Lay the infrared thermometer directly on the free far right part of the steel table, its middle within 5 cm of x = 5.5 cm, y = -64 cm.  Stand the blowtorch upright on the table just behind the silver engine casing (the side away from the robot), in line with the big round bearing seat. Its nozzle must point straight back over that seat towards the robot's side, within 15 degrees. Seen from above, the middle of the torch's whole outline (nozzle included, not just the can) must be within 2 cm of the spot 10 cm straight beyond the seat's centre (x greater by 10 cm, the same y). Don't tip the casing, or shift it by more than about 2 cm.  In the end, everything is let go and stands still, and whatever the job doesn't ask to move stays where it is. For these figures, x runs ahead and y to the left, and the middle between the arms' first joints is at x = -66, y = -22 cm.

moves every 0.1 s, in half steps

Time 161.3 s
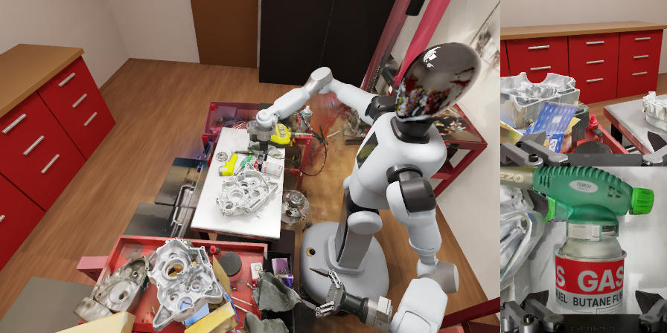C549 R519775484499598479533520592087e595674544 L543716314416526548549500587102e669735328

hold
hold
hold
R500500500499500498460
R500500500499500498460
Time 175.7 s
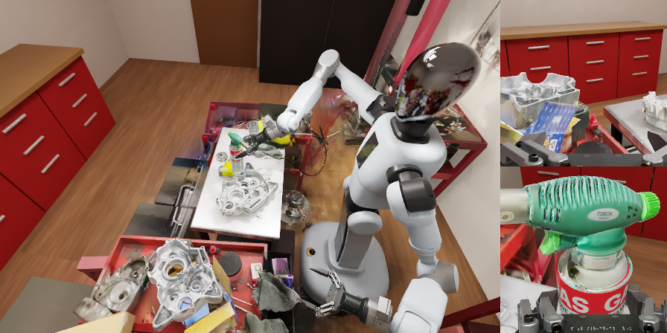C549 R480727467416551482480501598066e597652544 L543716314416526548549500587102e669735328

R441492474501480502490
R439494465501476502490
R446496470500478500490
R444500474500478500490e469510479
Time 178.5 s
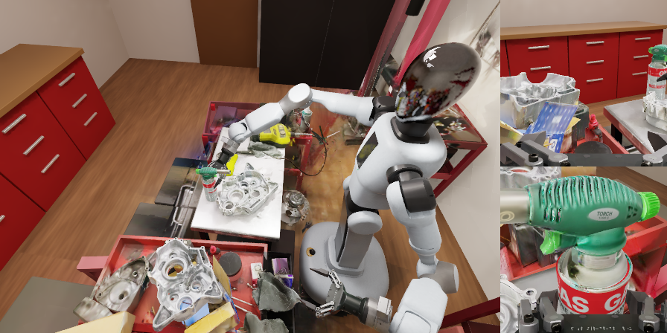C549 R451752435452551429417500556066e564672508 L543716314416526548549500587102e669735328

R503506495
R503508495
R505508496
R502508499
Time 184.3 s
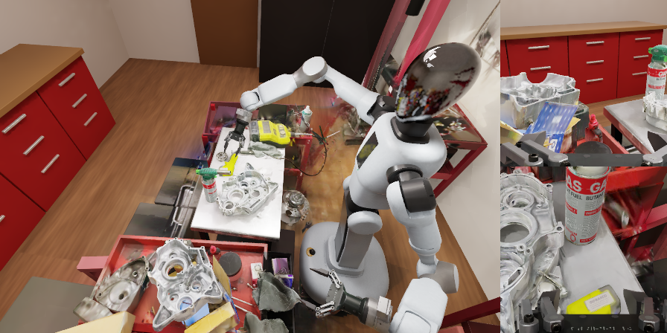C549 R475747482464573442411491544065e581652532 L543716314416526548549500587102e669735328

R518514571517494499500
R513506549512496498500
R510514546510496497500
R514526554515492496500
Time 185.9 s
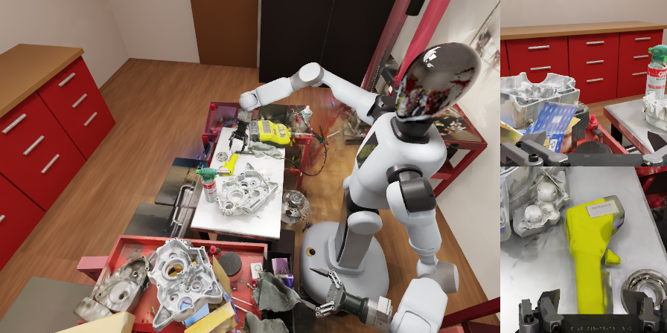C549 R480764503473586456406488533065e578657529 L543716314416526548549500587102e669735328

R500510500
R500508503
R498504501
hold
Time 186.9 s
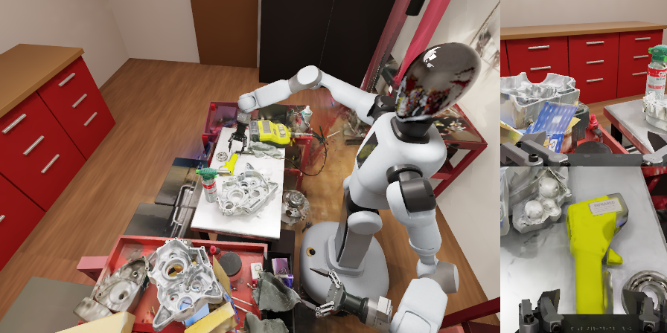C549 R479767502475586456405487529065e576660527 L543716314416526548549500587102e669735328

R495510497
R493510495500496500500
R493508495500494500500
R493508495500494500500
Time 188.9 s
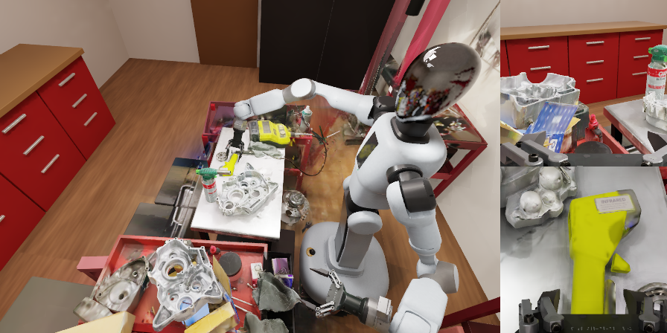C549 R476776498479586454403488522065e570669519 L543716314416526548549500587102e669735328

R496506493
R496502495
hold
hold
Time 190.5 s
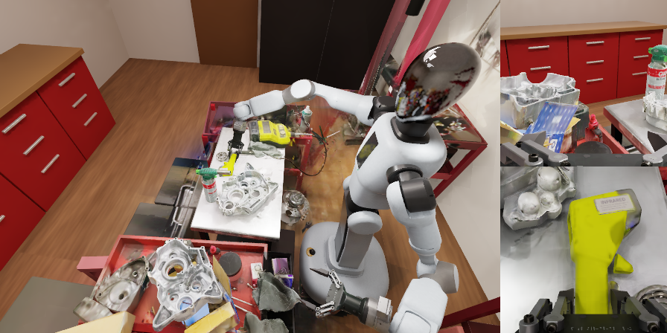C549 R475777497478586454403488522036e569669518 L543716314416526548549500587102e669735328

R500480500
R500460500
R498430504500504500490
R496412508501508502490
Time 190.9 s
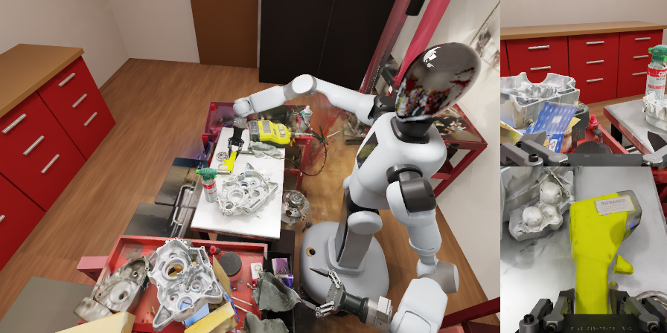C549 R476769497478586454404489524035e571663520 L543716314416526548549500587102e669735328

R495404510500518503490
R495404510498526501490
R500440506498516501490
R500476500
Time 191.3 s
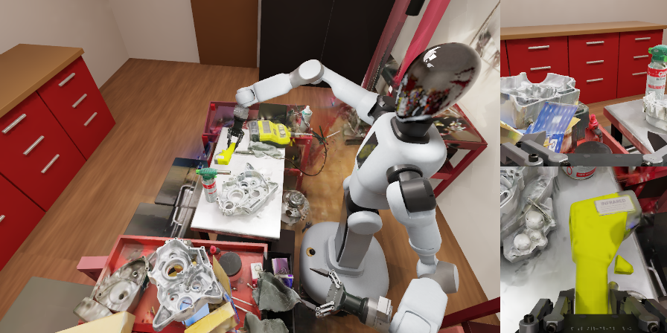C549 R475755498472586457407488535035e576651526 L543716314416526548549500587102e669735328

hold
R500498503
R498496504
R498498504
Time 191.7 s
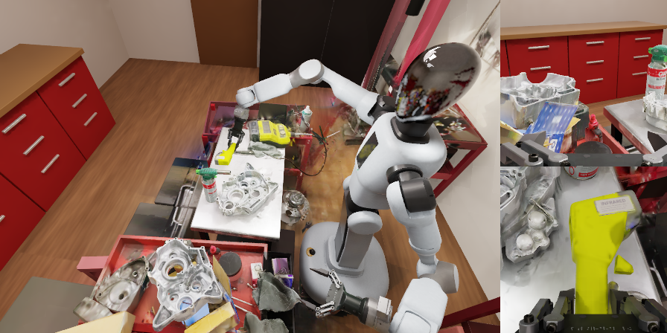C549 R475755498472586457407488535035e576651526 L543716314416526548549500587102e669735328

R500498503
hold
hold
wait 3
R495498504500512500490
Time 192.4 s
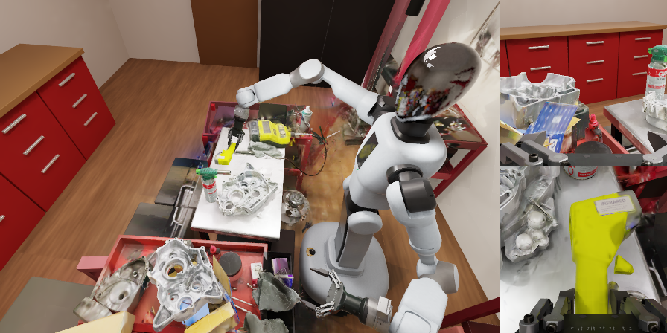C549 R475755499471586458408487537035e577651526 L543716314416526548549500587102e669735328

R492498509502522499490
R491496511499530498490
R489498509500536500490
R491498511500538500490
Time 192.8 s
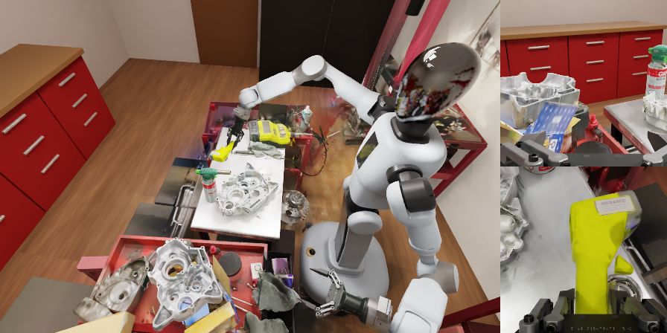C549 R472755503462587467419487558035e580648529 L543716314416526548549500587102e669735328

R494496505497536500490
R492496506497536500490
R492498509499538498490
R492498509500536500490
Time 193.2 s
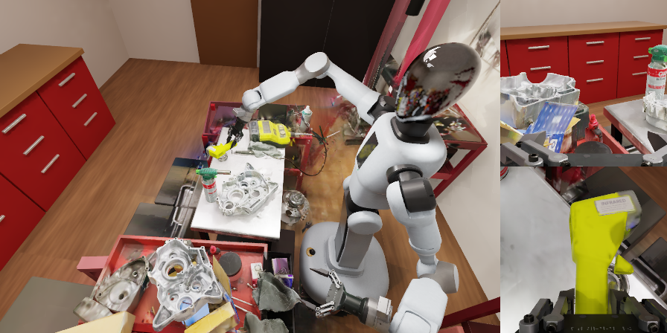C549 R470754506455587479439487578034e583647531 L543716314416526548549500587102e669735328

R492498509498536501490
R495500512497538500490
R496502511499536498490
R498506510500536500490
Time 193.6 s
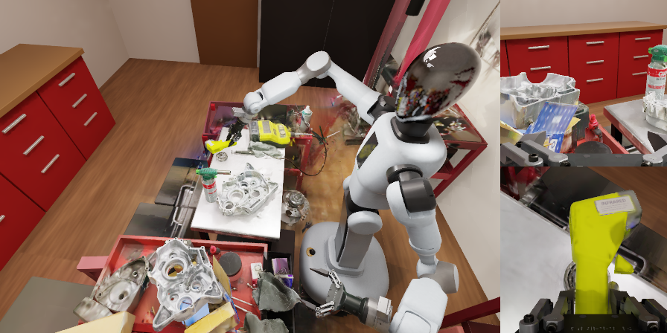C549 R468754510450586492463487592034e584647533 L543716314416526548549500587102e669735328

R499506511500536500490e491488487
R500508513499536498490e486482480
R497504518502536499490
R497502518500538500490
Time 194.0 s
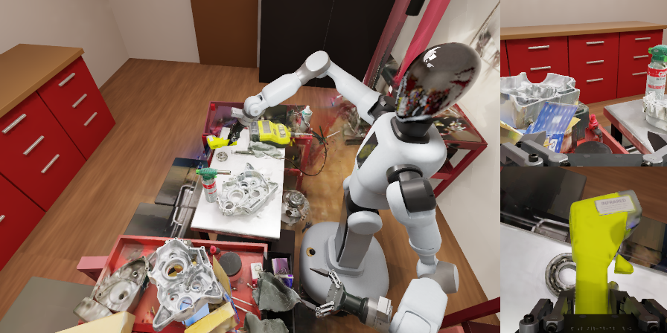C549 R468755515450587506490487599034e582645530 L543716314416526548549500587102e669735328

R500506516500536500490
R503510513500536500490e482494479
R502510514498536501490e478492474
R502506521501536502490
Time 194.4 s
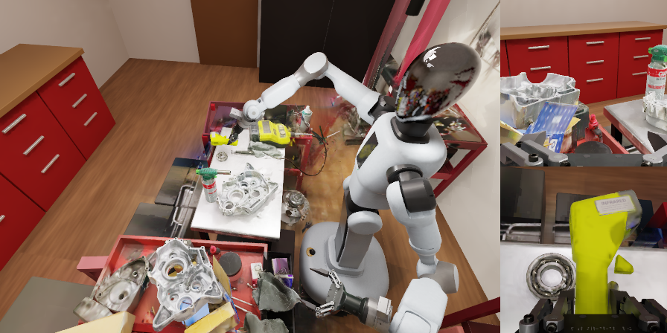C549 R469756519454587519518488598034e579646527 L543716314416526548549500587102e669735328

R503506529501538502490
R505510525500538500490
R507514523500538500490
R506514526500538500490
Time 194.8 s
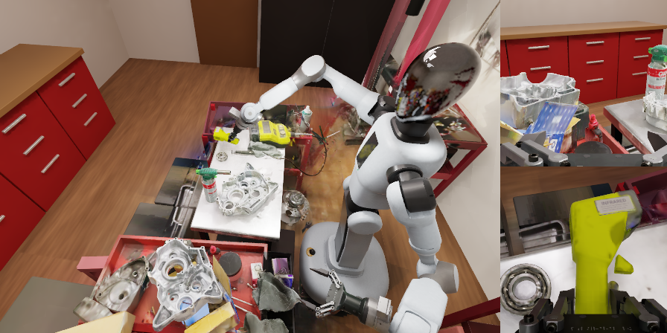C549 R471758525461587532544488589034e577649525 L543716314416526548549500587102e669735328

R508516528500538500490e490552503
R507522530500538500490e492566506
R508530528497538500490
R510542536498540501490
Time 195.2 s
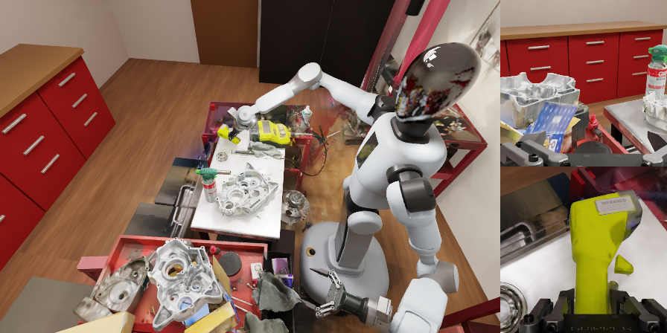C549 R473762532471587541567488573034e575658525 L543716314416526548549500587102e669735328

R507544536501538502490e485566489
R507534523500522500490e497562500
R505538512497510500490
R503536513
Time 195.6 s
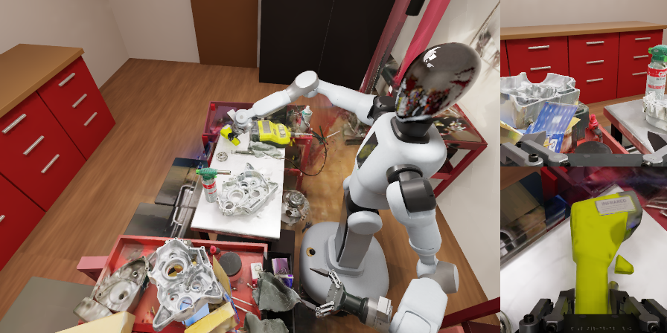C549 R474768537477587545577488563034e573667524 L543716314416526548549500587102e669735328

R506538516500504500490
R503530510e504540502
R501524507500504500490e504540502
R505524503
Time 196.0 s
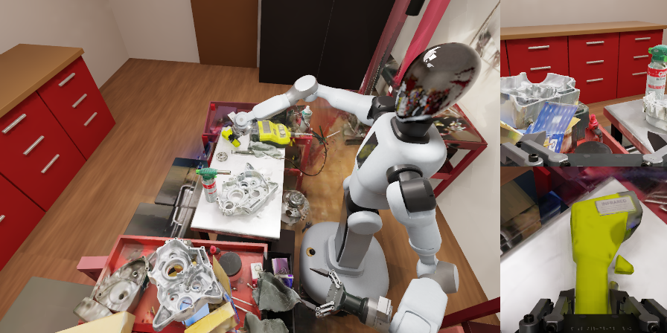C549 R475773539478587545578488561034e574673524 L543716314416526548549500587102e669735328

R504520507
R501514504
R501514504500502500490
R501514502
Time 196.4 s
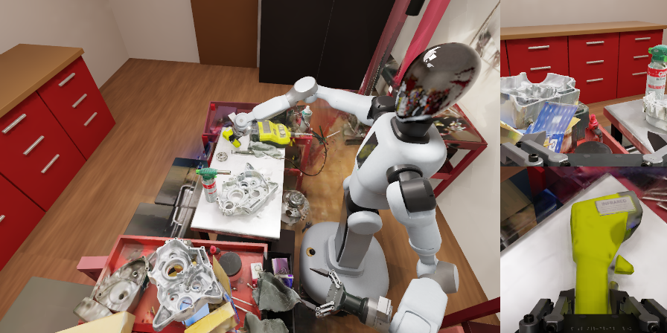C549 R475775540479587545579488560034e574675524 L543716314416526548549500587102e669735328

R501516502
R502514499
R503512497e502518499
R502510496e502516499
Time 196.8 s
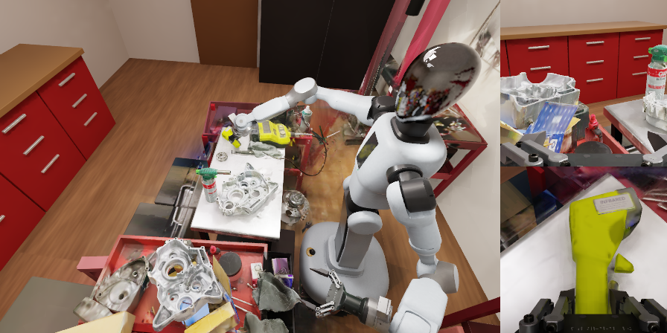C549 R475776541478586546579488560034e574676524 L543716314416526548549500587102e669735328

R503510497
R504508499
R504508499
R503508497
R503508497
R504506499
R504506499500500500531
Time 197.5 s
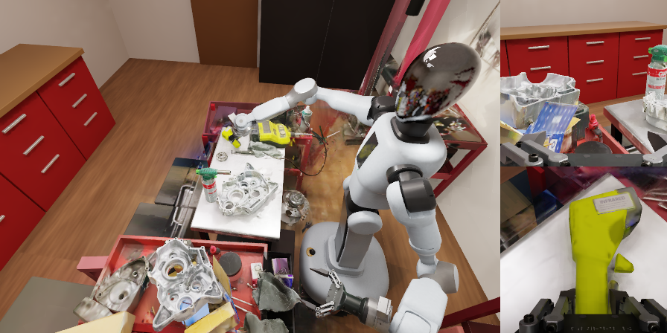C549 R475776541478586545579488560034e574677524 L543716314416526548549500587102e669735328

R503506497500500500531
R503506497502500499527
R497496500500500500510
R496494501
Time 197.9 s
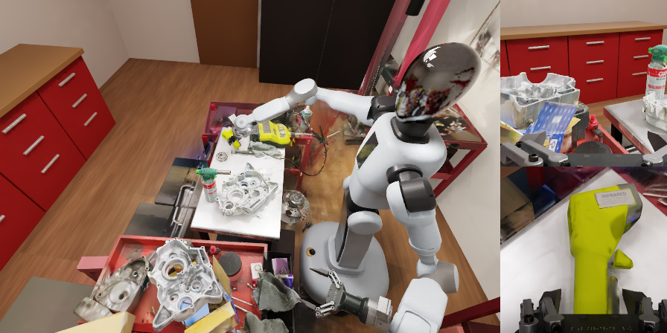C549 R476778540479587545579487560062e574677524 L543716314416526548549500587102e669735328

R497496503
R497496500
R497496500
R502476493
R506456485
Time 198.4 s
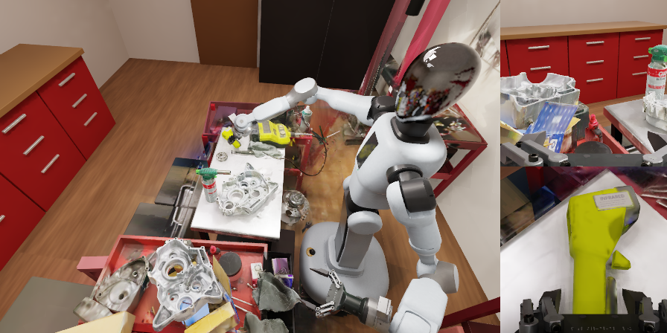C549 R476775540479587545579487560063e574675525 L543716314416526548549500587102e669735328

R508428475
R510416468
R510402460
R511398454
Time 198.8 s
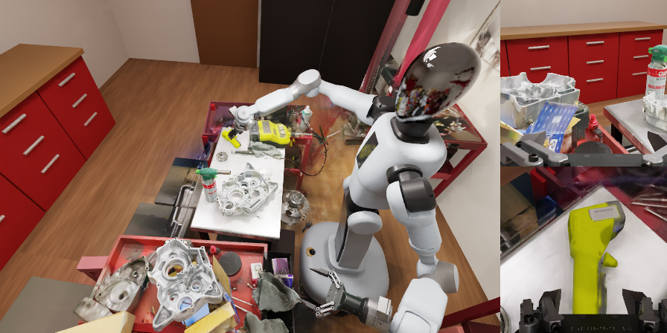C549 R479758534480587546579487560063e577667528 L543716314416526548549500587102e669735328

R509406458
R509420464
R506458479
R501486492
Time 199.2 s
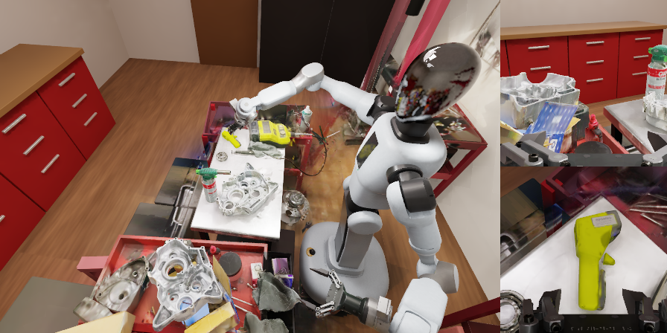C549 R479745528478587545579488560063e578661529 L543716314416526548549500587102e669735328

hold
R504502502
R504504502
hold
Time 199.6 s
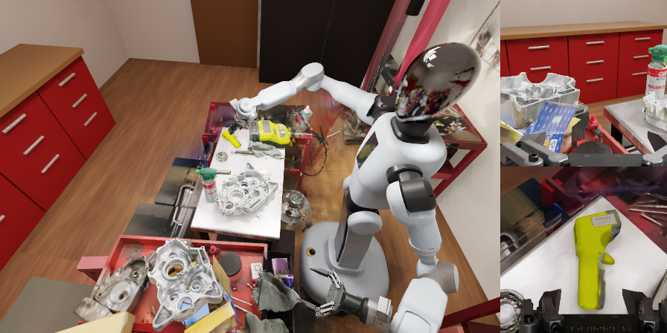C549 R480745528479587545579488560063e578661529 L543716314416526548549500587102e669735328

hold
hold
hold
hold
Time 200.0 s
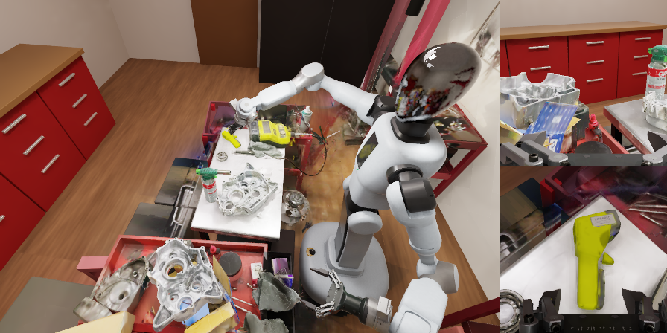C549 R480745528479587545579488560063e578661529 L543716314416526548549500587102e669735328

hold
hold
hold
hold
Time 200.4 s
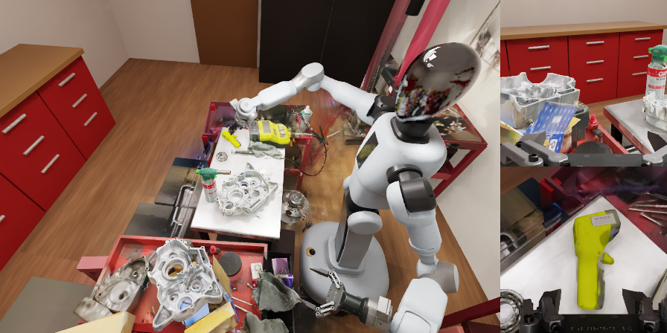C549 R480745528479587545579488560063e578661529 L543716314416526548549500587102e669735328

done
